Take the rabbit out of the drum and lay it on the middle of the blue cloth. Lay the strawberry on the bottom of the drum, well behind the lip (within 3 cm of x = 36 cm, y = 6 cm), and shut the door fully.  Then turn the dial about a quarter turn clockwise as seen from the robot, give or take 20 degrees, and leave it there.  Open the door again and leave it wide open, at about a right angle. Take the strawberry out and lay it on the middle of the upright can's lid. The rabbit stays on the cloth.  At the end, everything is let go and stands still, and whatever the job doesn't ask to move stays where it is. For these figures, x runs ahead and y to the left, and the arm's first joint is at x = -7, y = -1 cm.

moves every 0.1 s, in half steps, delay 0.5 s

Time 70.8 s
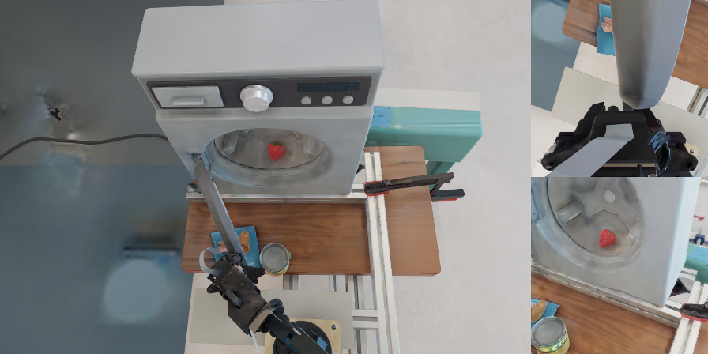C565 R470678275494599514403497477028

R447498506503516499500
R468498507505508498500
R486498507505506498500
R496498505
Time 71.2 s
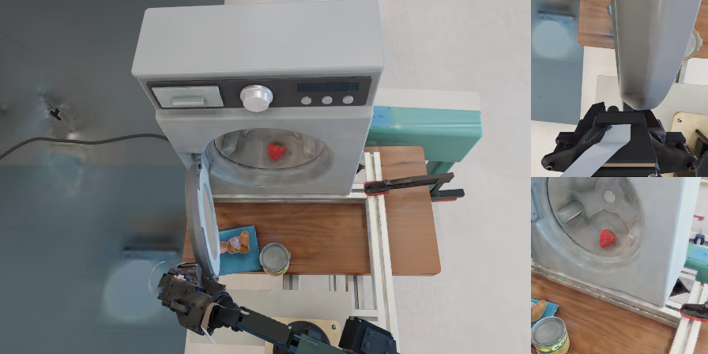C565 R452678273498599514400498500028

R498496504
R500496504
R500496504
R498496504
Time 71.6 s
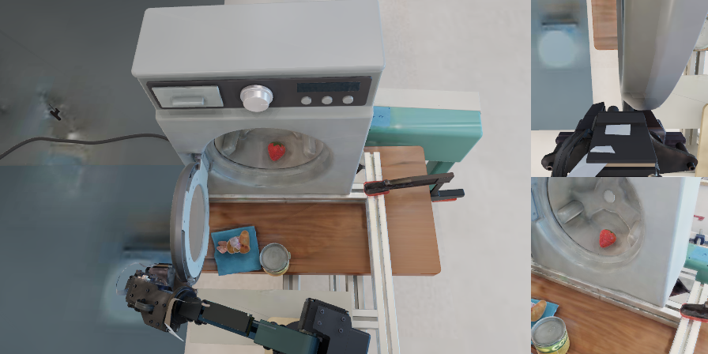C565 R444678274499599515401497510028

hold
hold
hold
R501488494
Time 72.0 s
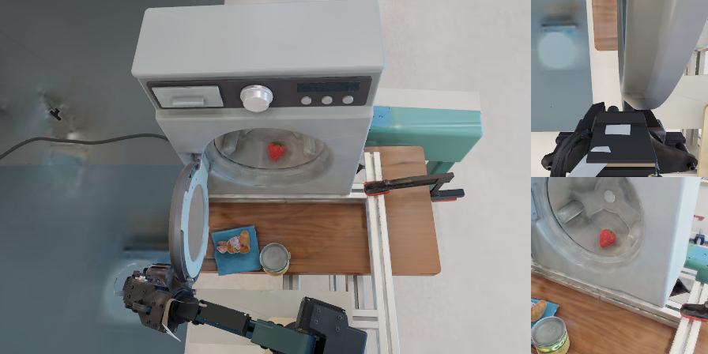C565 R443678274499599515400498509028

R499476487
R498452475
R498434462
R506438463498490504521
R518456471497484503521
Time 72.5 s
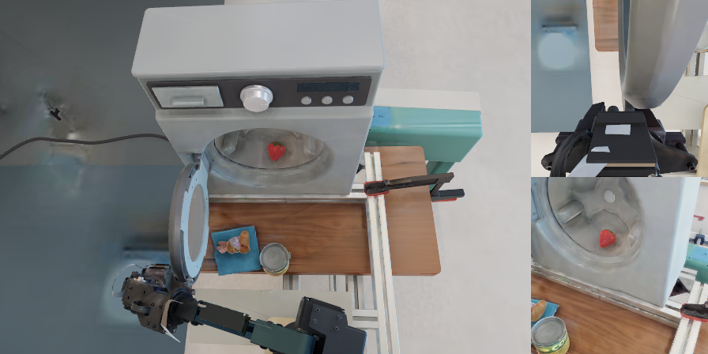C565 R444678274500599516400499510028

R554478487494470499511
R582494498490454498500
R603506510488456497500
R611514522488462497500
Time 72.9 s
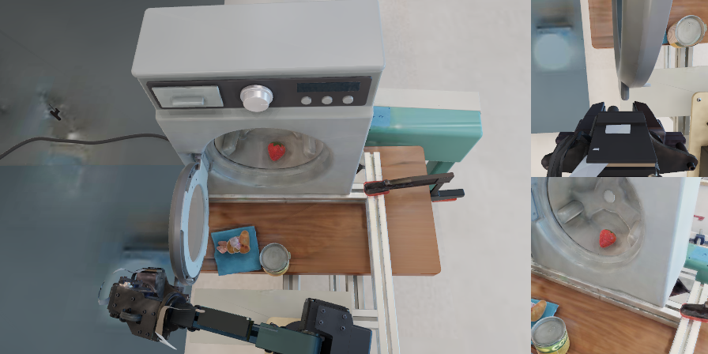C565 R444668269502599516401501510037

R589522547497484501500
R566532567505508504500
R550544589508522506500
R543548603512530508500
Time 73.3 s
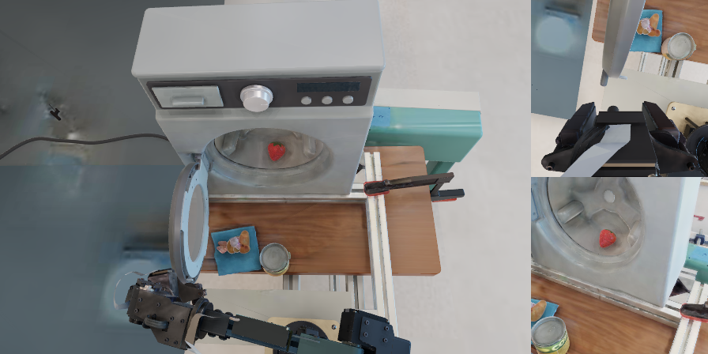C565 R457664269499599515403502477048

R542552607512532508500
R542558605510532507500
R543560603510530507500
R543558603510530507500
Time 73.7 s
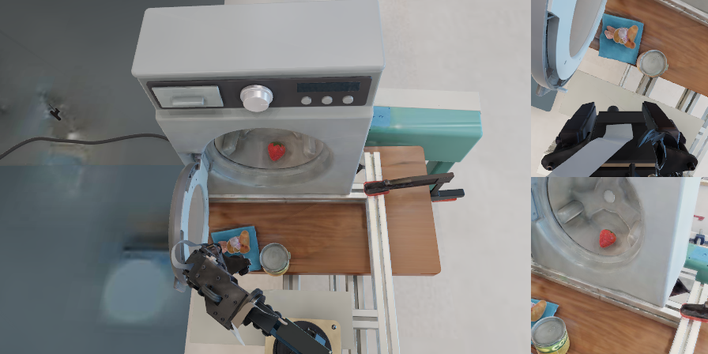C565 R472669285496598522404502473048

R540554606512530508500
R536550609514528508500
R533542601512526508500
R530538593512524508500
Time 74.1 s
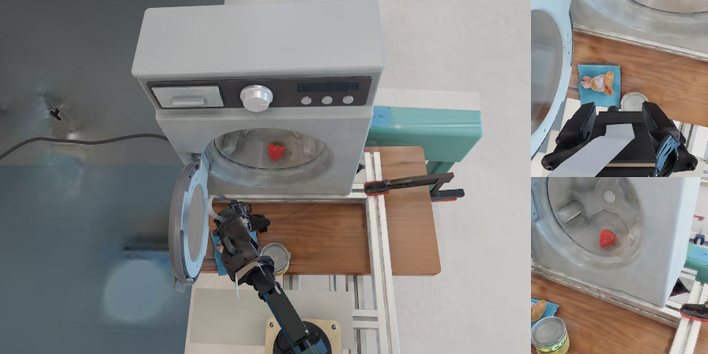C565 R478677306497594533401500489048

R528532589514524508500
R526528589513522506500
R525524581512520503500
R520522573511518505500
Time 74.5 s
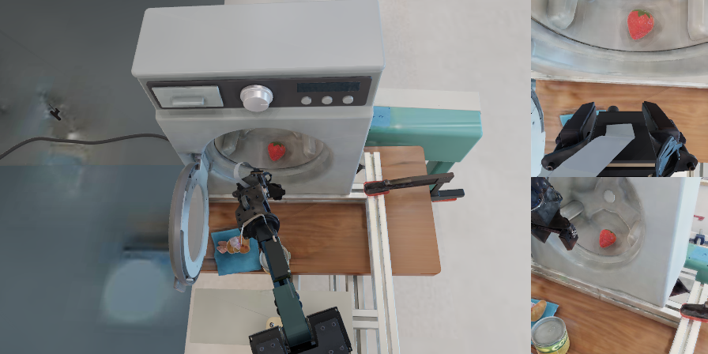C565 R484687327499591542400496505048

R514516550509512504500
R511514534505508502500
R506508516
R504502506
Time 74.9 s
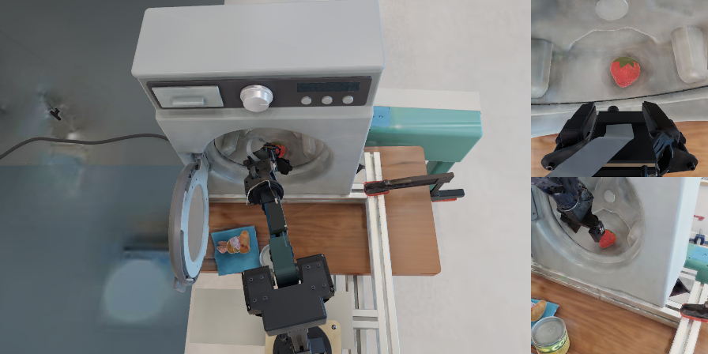C565 R488691346502586551402491519048

R504500500
hold
R504502502
R504500502
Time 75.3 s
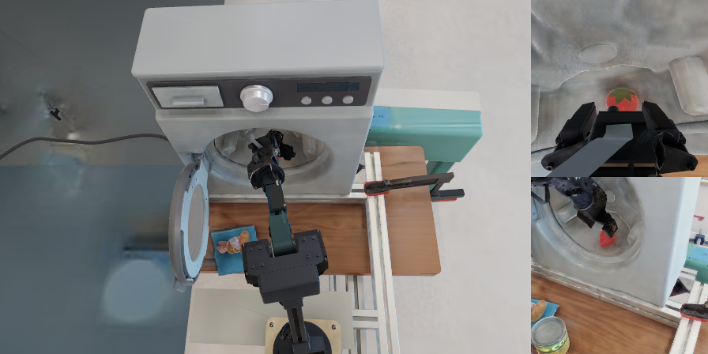C565 R489693353504584554404489524048

hold
hold
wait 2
R499514506495500502500
R498526514490502502500
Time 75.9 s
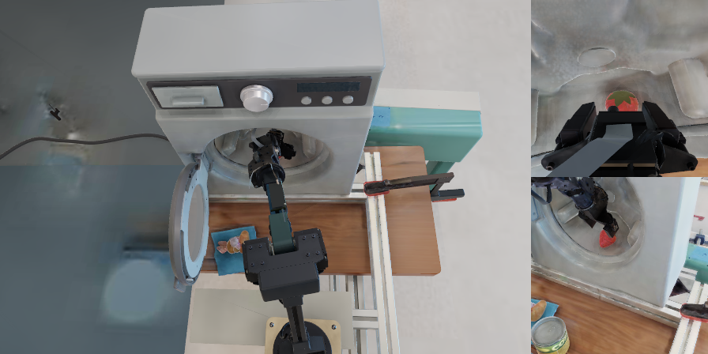C565 R490693354504584554404488525048

R500538520490502502500
R498544519491500500500
R502540514491500500500
R501530512494500499500
R502516505496500498476
R500506500498500499476
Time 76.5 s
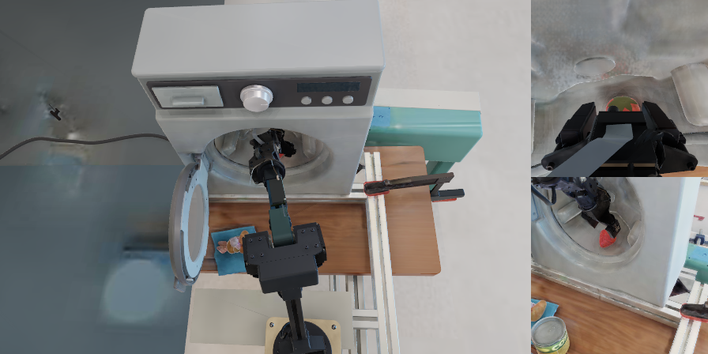C565 R490696357503585553404487526048

R500502500498500499485
R500502500498498499486
R500502500498498499487
R500502500498500499487
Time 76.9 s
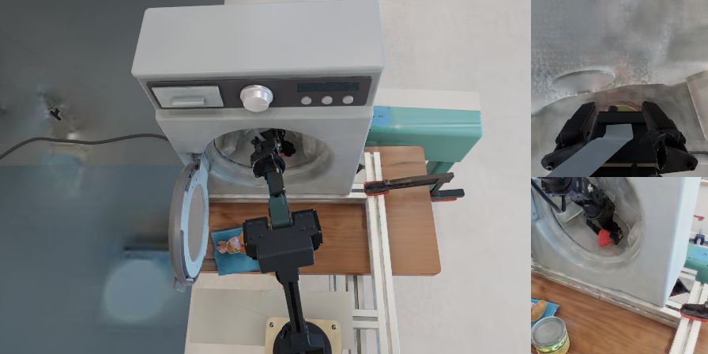C565 R490702359503586550404488526040

R498492495
R498482490
R495464473
R493456457
R489460438504498500490
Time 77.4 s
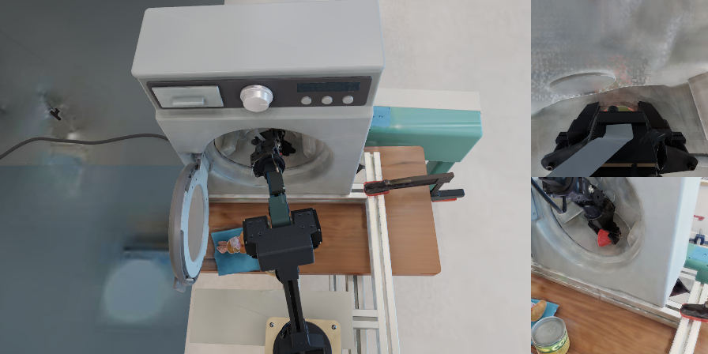C565 R490702360503586550404488526038

R490474421506498501490
R489486423
R485484436504496500490
R486488458504496500490
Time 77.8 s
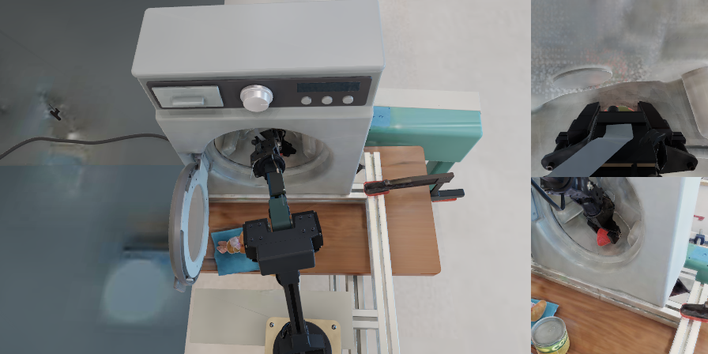C565 R490698356504587549404489527038

R488490473504496500490
R489494486
R491496491
R491496496
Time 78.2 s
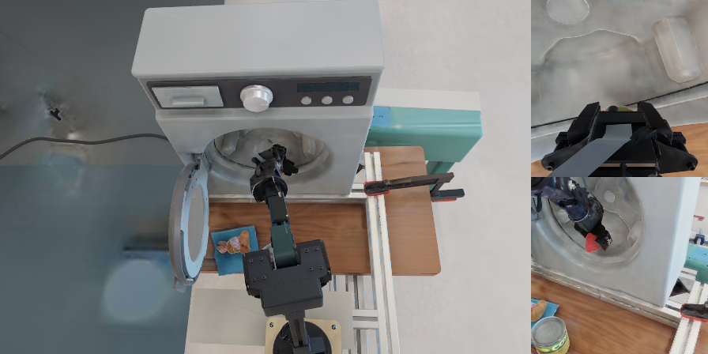C565 R491695342505587550405488530038

R493498497
R492496499
R493496497
R495498498
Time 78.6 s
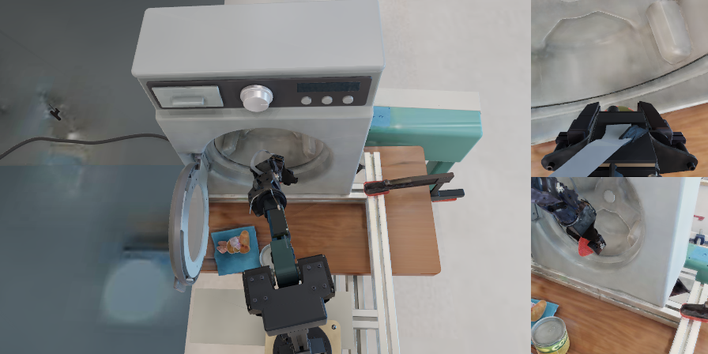C565 R490695339505586550405488530038

R495498498
hold
hold
hold
hold
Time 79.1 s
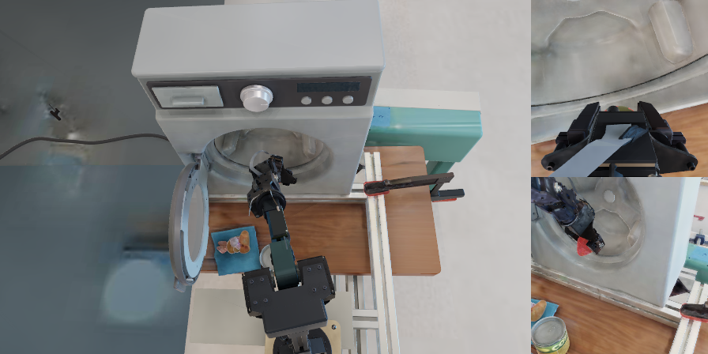C565 R489694338504586551405488529038

R500506485493488497490
R499510469486478496490
R495520434476468496490
R499532405467456491490
R498544387468460492490
R495550381474468495490
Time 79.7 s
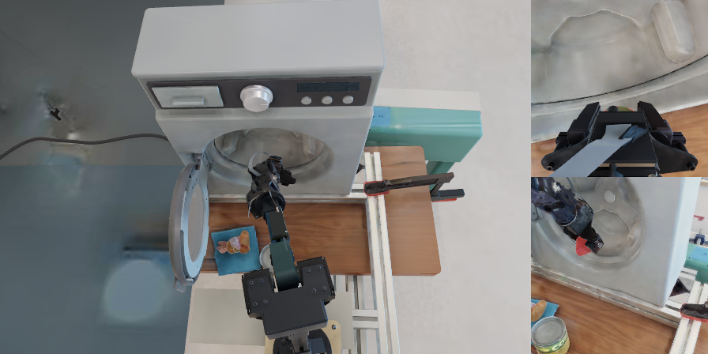C565 R489694337504586551403490523038

R491550395477474496490
R488546411484478497490
R491538443490486498490
R495534463494492499490
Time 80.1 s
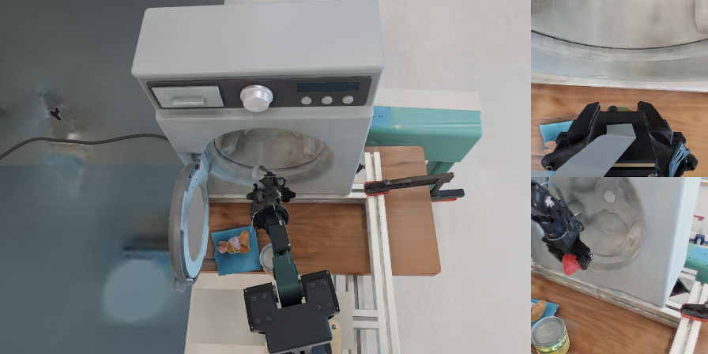C565 R488701320497594534400498495038

R498534481
R499538484496500500490
R499534488
R500530491
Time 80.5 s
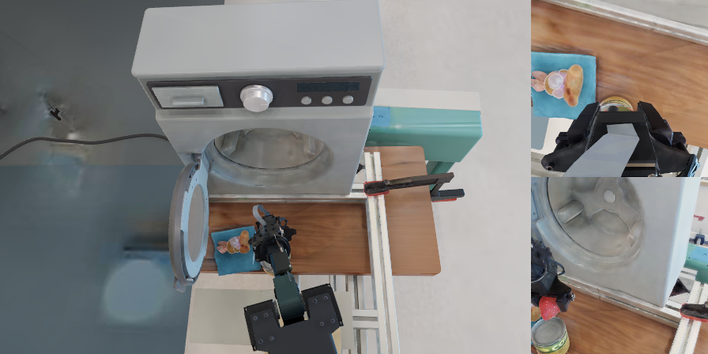C565 R487710301496598521402500479038

R501520492
R501510494
R500504496497500501514
R500504496497500501511
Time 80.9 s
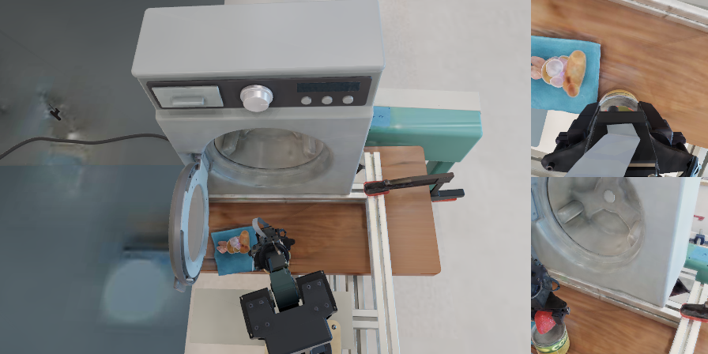C565 R486716299495597522403500477038

R501504498497502501508
R501504498
hold
hold
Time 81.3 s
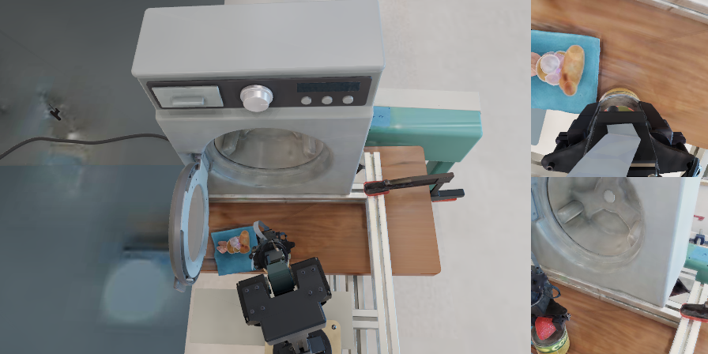C565 R486718299494598521403500476040

hold
hold
hold
hold
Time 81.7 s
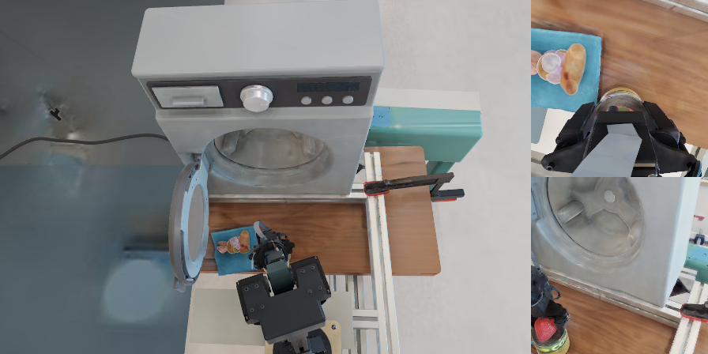C565 R486718299494598520403499476048

hold
R502488501
R501476503
R502452505
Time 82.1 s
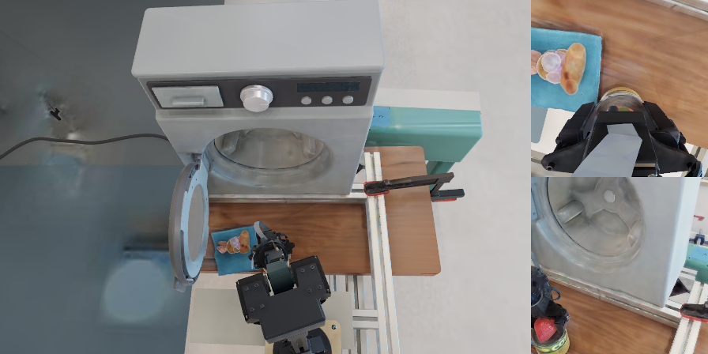C565 R486718298494598520403499476048

R506430511502502501500
R527432519502516501500
R551444523503528499500
R577458524499540497500
R593466522496548498500
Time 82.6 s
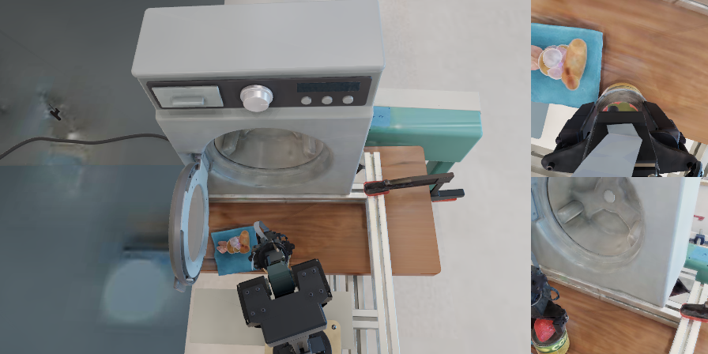C565 R486715296494599516403498475048

R587474522496544498500
R576478517496536498500
R552484511497524497500
R536488508499516497500
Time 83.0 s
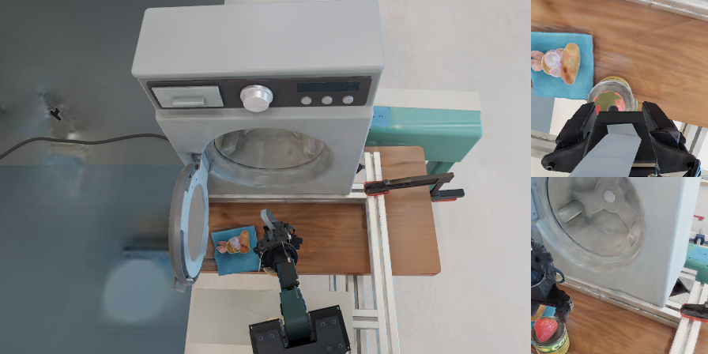C565 R495705300497599513400497494048

R518492504501508498500
R510496502
R505496502
R505496502
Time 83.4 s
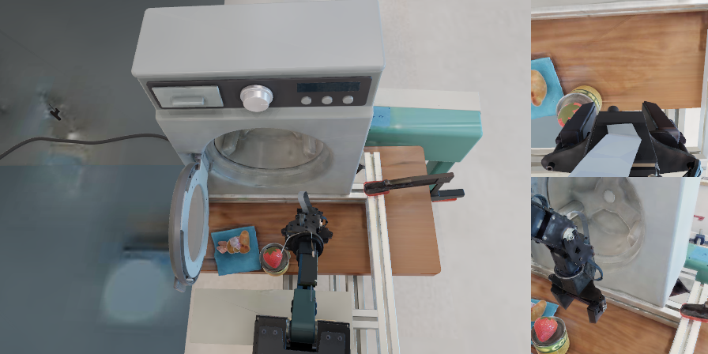C565 R507701303500599512401498514048

R505496502
R505496502
R505496502
hold
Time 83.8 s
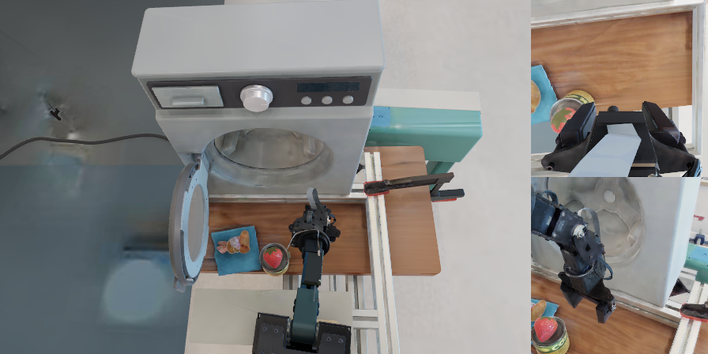C565 R509700304500599512401498517048

hold
hold
hold
hold
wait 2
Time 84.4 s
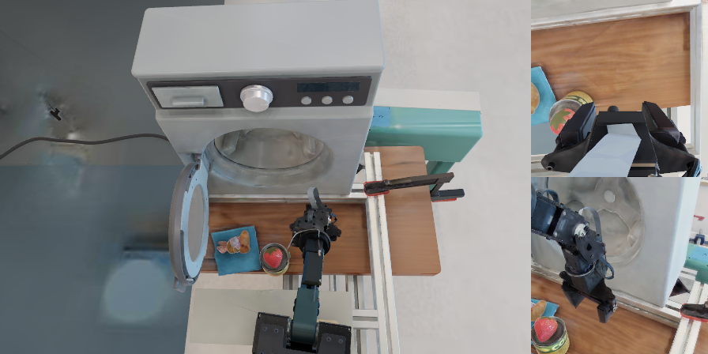C565 R509700304500599512402498518048

hold
hold
hold
hold
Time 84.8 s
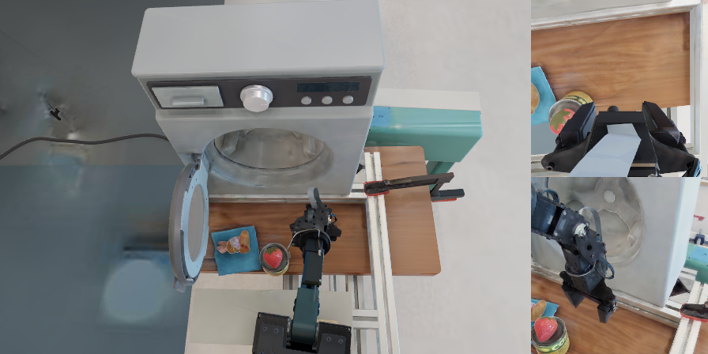C565 R509700304501599512402498518048

hold
hold
hold
hold
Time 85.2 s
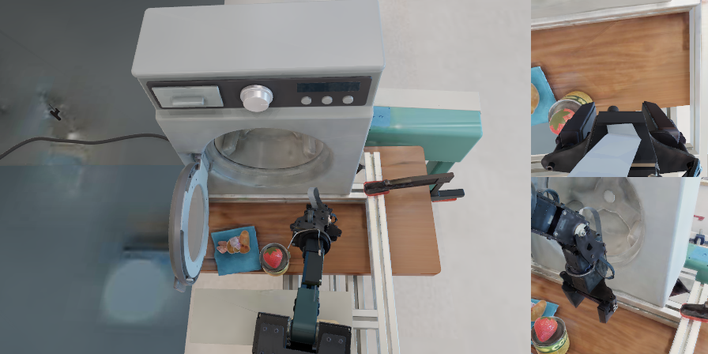C565 R509700304501599512402498518048

done
